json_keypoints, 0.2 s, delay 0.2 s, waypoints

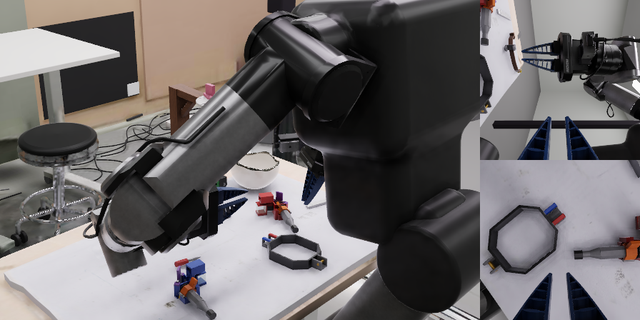R 266 -158 108, 15 27 -95, 83 -55 -3, 15. L 261 55 189, -9 -100 -3, 0 -3 100, 14. Camera -554 884 768, 65 -65 -40, -71 -70 0
{"right": {"points": [248.5, -190.2, 222.2, 251.7, -148.5, 108.4, 280.7, -167.8, 107.5]}, "left": {"points": [271.9, 174.3, 192.3, 261.1, 54.3, 205.6, 261.3, 55.3, 171.7]}}

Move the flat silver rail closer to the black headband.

{"right": {"points": [260.7, -239.9, 186.9, 255.2, -200.4, 72.4, 285.6, -217.3, 70.4]}, "left": {"points": [272.3, 173.8, 192.2, 261.5, 53.8, 204.8, 261.6, 54.9, 171.9]}}
